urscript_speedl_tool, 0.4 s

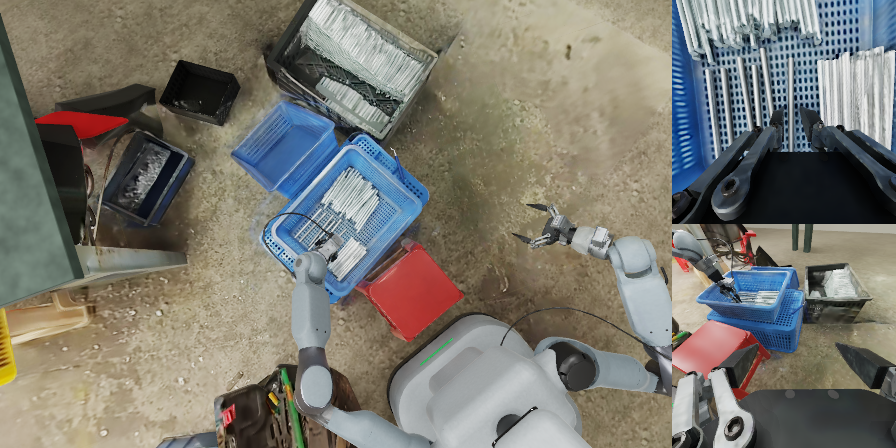R 567 1208 102, -71 60 37, 48 3 87, 101. L -12 1465 32, 22 94 28, 71 4 -71, 22. Camera 1728, 0 100 7, 100 0 0

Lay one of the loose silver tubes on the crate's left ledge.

speedl(in_tool([0.000, 0.000, 0.000, 0.00, 0.00, 0.00]), a=5) # right
rq_move(0) # right
speedl(in_tool([-0.005, 0.001, 0.010, 0.00, 0.00, 0.00]), a=5) # left
rq_move(207) # left
